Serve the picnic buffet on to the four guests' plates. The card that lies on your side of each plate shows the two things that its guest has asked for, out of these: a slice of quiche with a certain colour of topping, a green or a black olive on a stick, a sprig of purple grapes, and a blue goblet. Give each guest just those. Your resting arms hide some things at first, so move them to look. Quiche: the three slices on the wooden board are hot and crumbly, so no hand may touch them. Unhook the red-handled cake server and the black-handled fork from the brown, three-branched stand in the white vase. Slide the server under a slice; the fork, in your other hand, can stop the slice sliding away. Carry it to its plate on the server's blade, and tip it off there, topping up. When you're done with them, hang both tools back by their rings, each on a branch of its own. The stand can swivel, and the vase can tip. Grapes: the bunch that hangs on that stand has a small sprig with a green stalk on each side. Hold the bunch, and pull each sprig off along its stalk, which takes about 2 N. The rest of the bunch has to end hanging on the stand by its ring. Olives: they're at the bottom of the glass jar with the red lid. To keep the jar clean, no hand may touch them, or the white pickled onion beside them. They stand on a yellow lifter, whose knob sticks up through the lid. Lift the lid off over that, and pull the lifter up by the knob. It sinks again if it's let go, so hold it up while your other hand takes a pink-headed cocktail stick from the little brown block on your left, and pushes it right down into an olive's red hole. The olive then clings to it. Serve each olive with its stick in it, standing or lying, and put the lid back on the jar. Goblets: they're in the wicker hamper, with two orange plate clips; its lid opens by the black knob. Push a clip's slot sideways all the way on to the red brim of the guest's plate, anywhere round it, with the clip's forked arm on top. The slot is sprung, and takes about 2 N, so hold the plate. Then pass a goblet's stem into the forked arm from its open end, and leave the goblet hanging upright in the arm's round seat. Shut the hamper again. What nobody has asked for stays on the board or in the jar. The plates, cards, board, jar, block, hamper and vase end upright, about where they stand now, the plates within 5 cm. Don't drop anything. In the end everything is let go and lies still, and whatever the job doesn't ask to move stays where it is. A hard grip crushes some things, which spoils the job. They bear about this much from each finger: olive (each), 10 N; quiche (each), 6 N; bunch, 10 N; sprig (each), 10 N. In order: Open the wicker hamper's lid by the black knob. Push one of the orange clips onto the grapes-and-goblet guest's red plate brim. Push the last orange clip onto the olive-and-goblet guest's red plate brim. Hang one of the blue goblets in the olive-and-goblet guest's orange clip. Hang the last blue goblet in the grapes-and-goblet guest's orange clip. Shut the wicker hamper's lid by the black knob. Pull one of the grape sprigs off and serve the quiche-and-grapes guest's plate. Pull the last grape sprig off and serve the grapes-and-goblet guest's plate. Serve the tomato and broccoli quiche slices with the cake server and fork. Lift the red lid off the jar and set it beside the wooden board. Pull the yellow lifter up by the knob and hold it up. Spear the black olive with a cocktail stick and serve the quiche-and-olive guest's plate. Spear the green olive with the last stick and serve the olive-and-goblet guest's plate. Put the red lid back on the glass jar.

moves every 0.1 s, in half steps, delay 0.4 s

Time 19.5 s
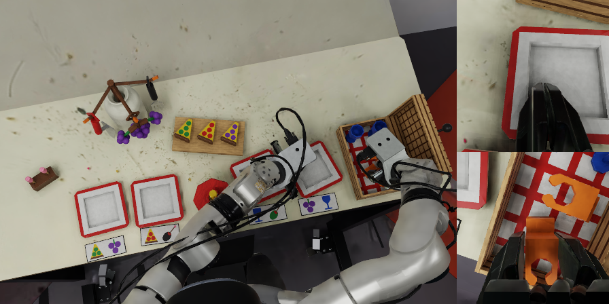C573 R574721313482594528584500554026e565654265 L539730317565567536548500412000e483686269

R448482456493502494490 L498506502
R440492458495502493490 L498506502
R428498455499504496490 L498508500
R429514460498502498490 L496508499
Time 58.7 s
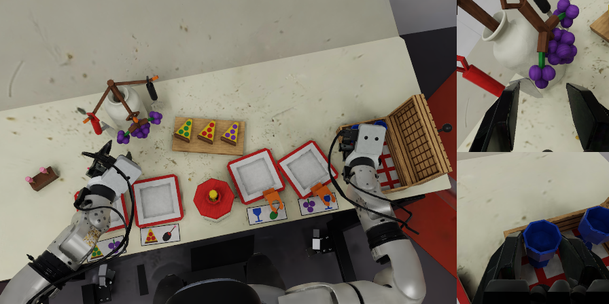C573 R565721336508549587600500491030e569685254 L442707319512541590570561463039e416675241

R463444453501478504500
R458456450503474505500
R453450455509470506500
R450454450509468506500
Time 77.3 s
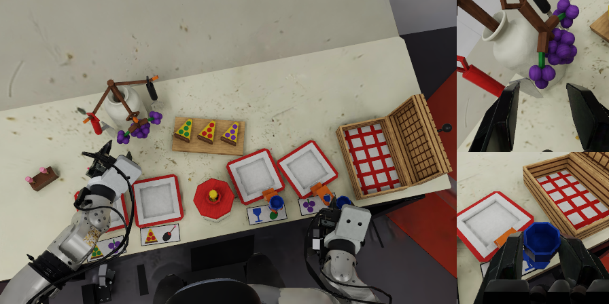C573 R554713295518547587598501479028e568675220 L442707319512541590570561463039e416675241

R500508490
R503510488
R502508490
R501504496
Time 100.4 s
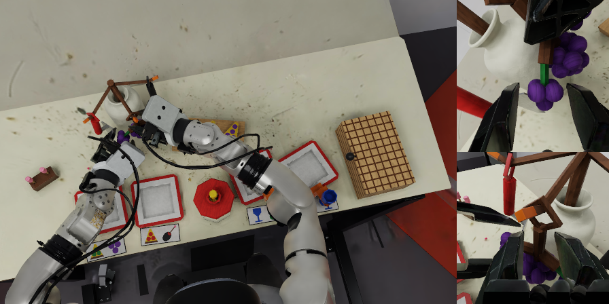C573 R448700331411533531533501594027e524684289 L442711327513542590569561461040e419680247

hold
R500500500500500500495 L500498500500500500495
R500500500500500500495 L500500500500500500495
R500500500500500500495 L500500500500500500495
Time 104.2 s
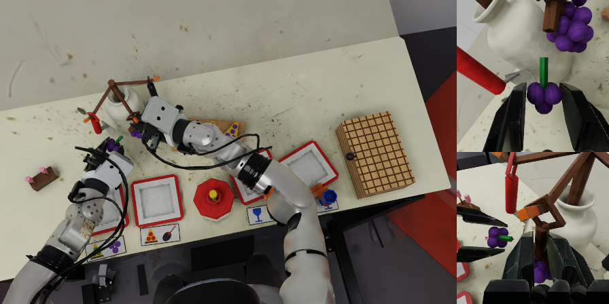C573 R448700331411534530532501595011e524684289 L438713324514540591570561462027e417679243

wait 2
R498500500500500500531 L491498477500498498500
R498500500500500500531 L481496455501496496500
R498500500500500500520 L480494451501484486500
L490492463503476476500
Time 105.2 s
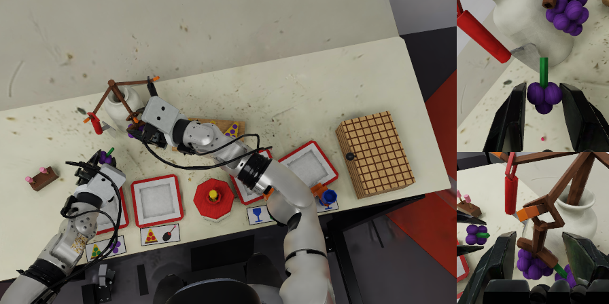C573 R448700331411534530532501595041e524684289 L433714317509540591574558467027e416676237

R539486488519490486500 L484508472498464473500
R524494491523486480500 L486506472498464473500
R517504498527484477500 L485506474500464473500
R518504504530484476500 L486508472500464473500
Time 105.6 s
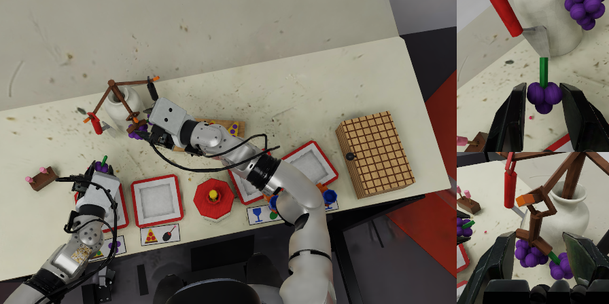C573 R453699330412535531532497595041e529684289 L431714312496540592588545484027e415676234

R517502506530484476500 L486510472500464473500
R517502506530484476500 L488510473500466471500
R517504506530484476500 L488510473498466471500
R517504506530486476500 L488510471498464471500
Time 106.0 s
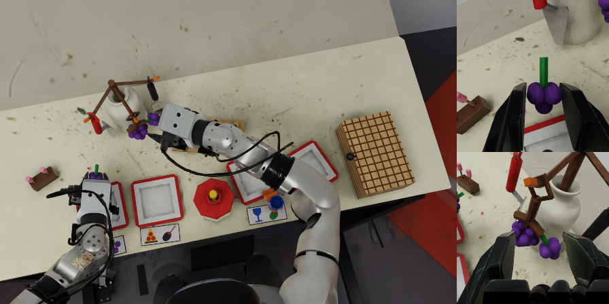C573 R458698329414541529524482595041e534681289 L428715307482542589595532504027e415676231

R517504506530486476500 L488512471498464471500
R517502506530486476500 L488516471498464471500
R517502508527486477500 L489526475499470477500
R515502507525488481500 L494534482500478482500e511536488
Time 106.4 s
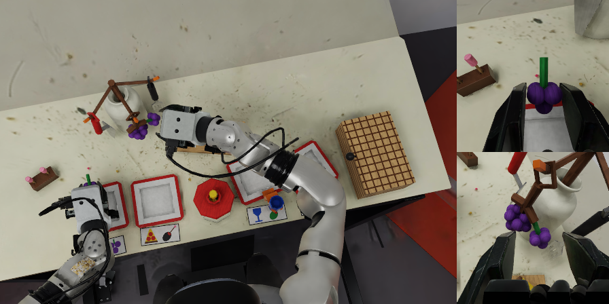C573 R461699330417548529511464592041e536678290 L425717302470546583595517525027e416677229

R513502507520490484500 L495538487499484487500e511536488
R509500506512494490500 L493522492501492496500
R500504508510496494500 L497516497
R496510509507498495500 L500520498
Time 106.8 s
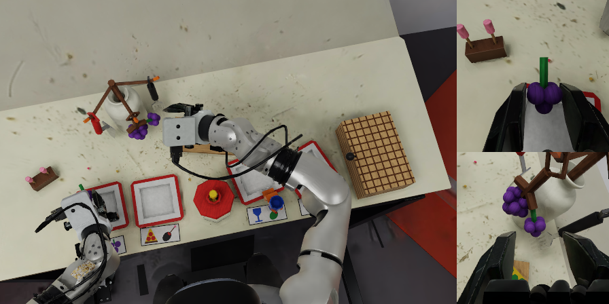C573 R464700330421554530497448586041e537675290 L424720297462552576590503543027e416679228

R495512513507500495500 L502524498
R494510511507500497500 L503524497
R493510513507500497500 L501524496
R493510513507500497500 L503524497
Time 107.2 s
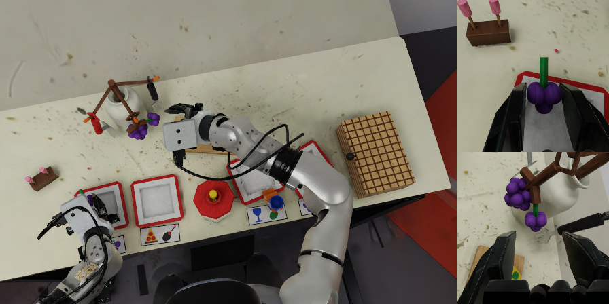C573 R465701330423556530490443582041e537674290 L423723296459553574588500548027e417683227

R495508511 L503522497
R498502510 L505516497
R500498508 L503510497
R501496506 L505508497
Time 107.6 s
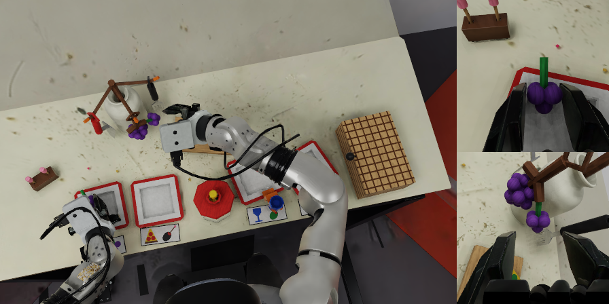C573 R463704331424557531488441580041e535675291 L422726296459553574588500548027e418685227

R501496506 L505506497
R501496506 L505506497
R501496504 L505506497
L503506497
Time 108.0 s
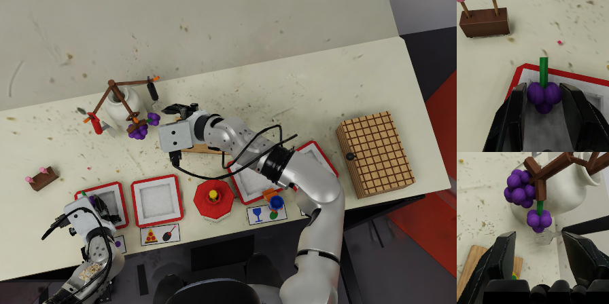C573 R463705332424557531487440579041e534676291 L422728296459553574587500548027e419687227

L503504497
hold
hold
hold
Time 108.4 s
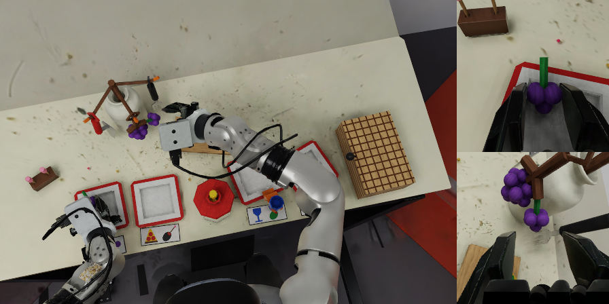C573 R463705333424557532488440579041e534676291 L423728296459553574588500548027e419687227

L500500500500500500514
L500500500500500500511
L500500500500500500507
hold
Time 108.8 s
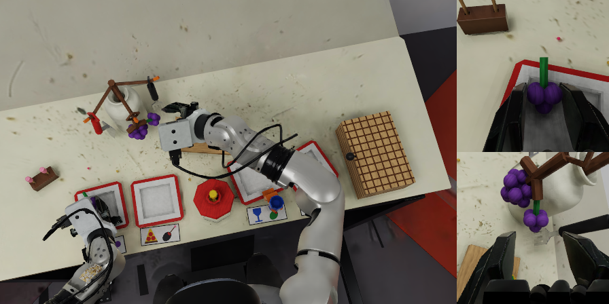C573 R463705333424557532488439579041e534676291 L423728296459553574588500548027e419687226

hold
hold
L504466493500500500495
L508434483500500500495
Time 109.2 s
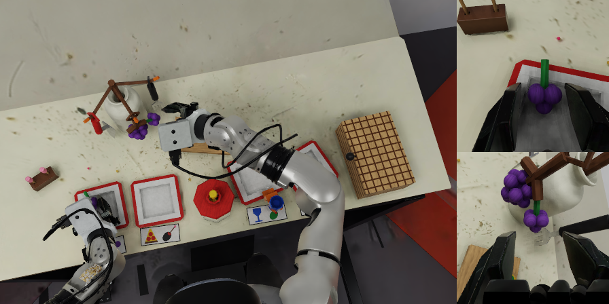C573 R463705333424557532488440579041e534676291 L423728296459553574588500548036e419686226

L483420492504514499495
L460428506509528496495
L463440527515536497495
L486444546519540496495
L511452554521542496495
L516458547516542500495
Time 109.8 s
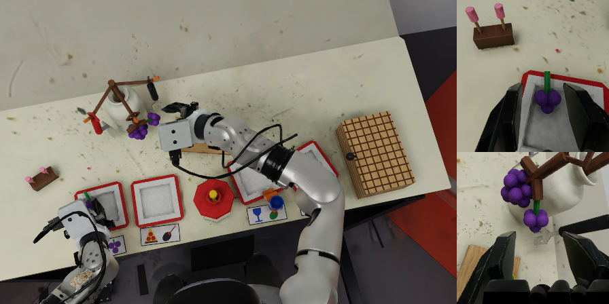C573 R463705333424557532488439579041e534676291 L421720293463553576590502543033e416677225

L525460546516542501500
L527458547516542503500
L527460545516542503500
L525464542514542503500
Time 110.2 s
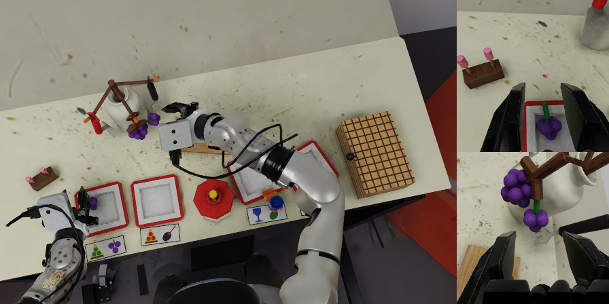C573 R463705333424557532488439579041e534676291 L420711300485546587598497518029e415665225

L531464544513540505500
L540466544513540505500
L551474538509534504500
L552482532505528503500
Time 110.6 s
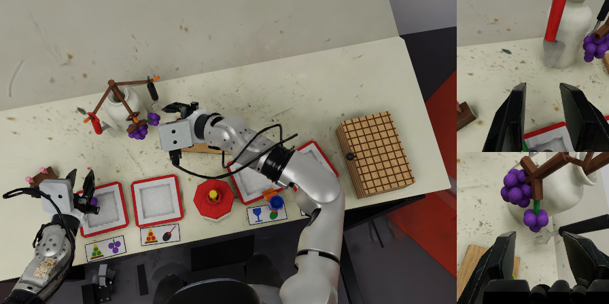C573 R463705333424557532488439579041e534676291 L427705308510537592599495491028e415667226

L549486527503520503500
L535490520503514503500
L524498520502508502500
L520500521
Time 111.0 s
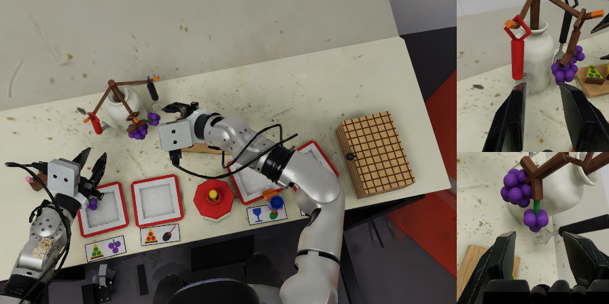C573 R463705333424557532488439579041e534676291 L435698315532529590594498467028e415673231

L518500522502502500500
L510500519
L506500518502500500500
L505496515
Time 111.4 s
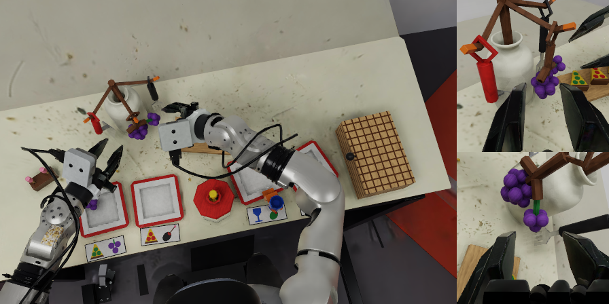C573 R463705333424557532488439579041e534676291 L443698319540528587591500458028e416676235

L505496515502500500500
L505494515
L505494515502500500500
L499494512
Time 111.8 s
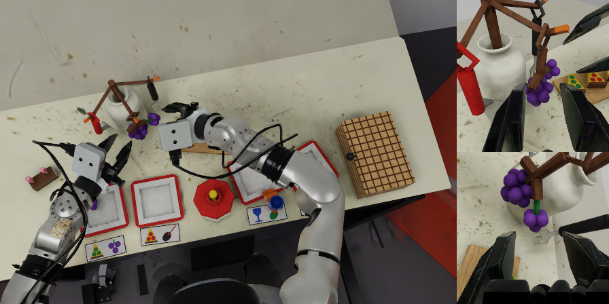C573 R463705333424557532488439579041e534676291 L446699321542527586590500456028e417679239

L496492507
L495490505
L497488505
L497488505
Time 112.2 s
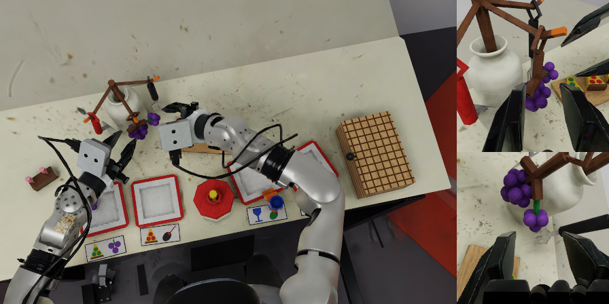C573 R463705333424557532488439579041e534676291 L448700323543528586589500455028e417680241

L497488505
L497490505
L497492503
L498496502
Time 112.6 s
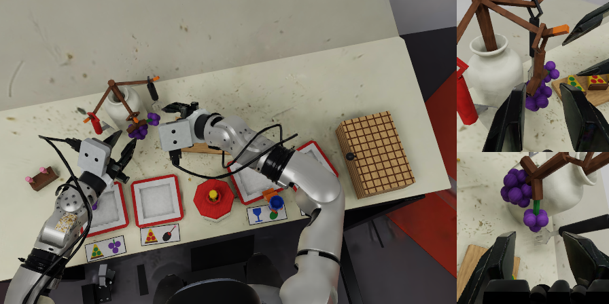C573 R463705333424557532488439579041e534676291 L448700323543528586589500455028e417681241

hold
hold
hold
hold
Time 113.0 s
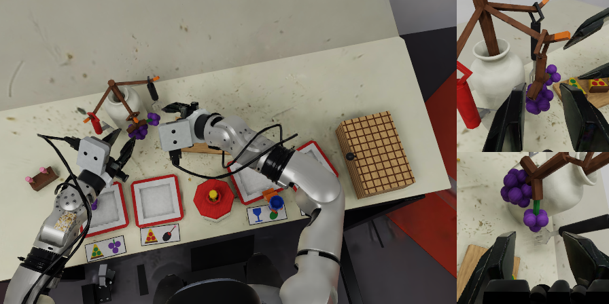C573 R463705333424557532488439579041e534676291 L448699324542527586590501456028e417680241

R495504503 L501500504
R491508504500498502500 L504502509
R487510505 L506504511
R485512503 L506508511
R487514503498498502500 L506510511
R487514503 L506508511500500502500
R487514503 L506510511
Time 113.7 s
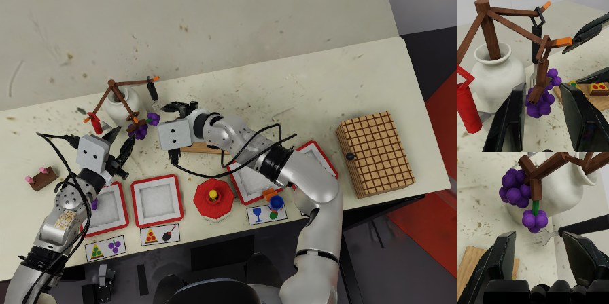C573 R462705333424556532488439579041e533676291 L448698325542526587590500456028e418681242

R487516503498498502500 L506508511
R487516503 L508508512
R487514503 L508508512
R487514501500498502500 L508508512500500502500
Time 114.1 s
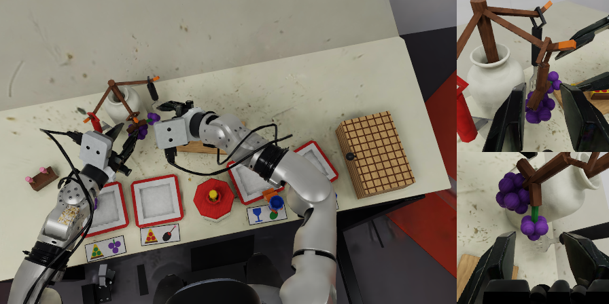C573 R460707334423555531489440579041e530677291 L449699327543526587590499456028e419682244

R485514501 L505508513
R485514501500498502500 L507508514
R487516503 L508508512
R489514504498500502500 L508508510500500502500
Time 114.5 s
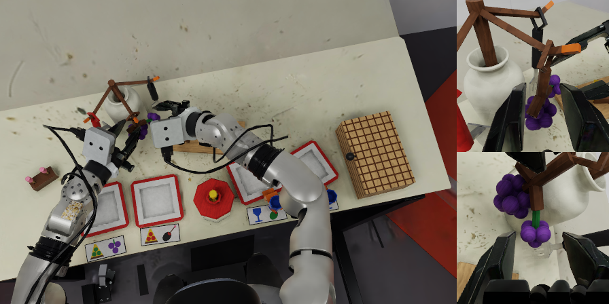C573 R457708335422554531489440579041e527678291 L450700329542526587590499456028e420683246

R491510502 L505506507
R496504501 L505504503
hold
R497502495 L506500501
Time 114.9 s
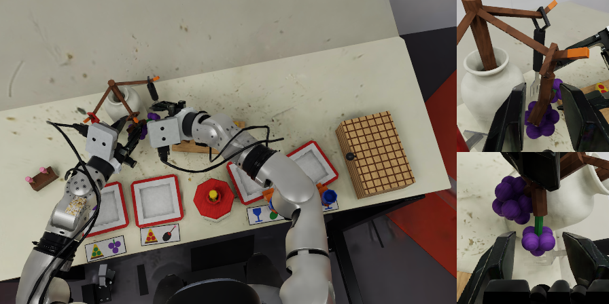C573 R455710336421553530490440580041e524679291 L451700332542525587590499457028e421684248

R495502495 L506500501
R495502495 L506500499
R497502495
hold
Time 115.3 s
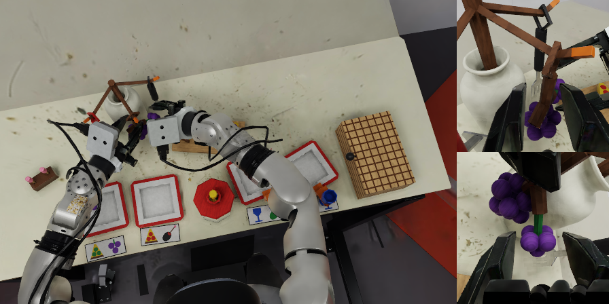C573 R455711336421553530491440580041e523680290 L451701332541526587591499458027e421684249

hold
R500502500500498500495 L500500500502500500495
R500500500500500500495 L500500500502500500508
R500500502500500500495
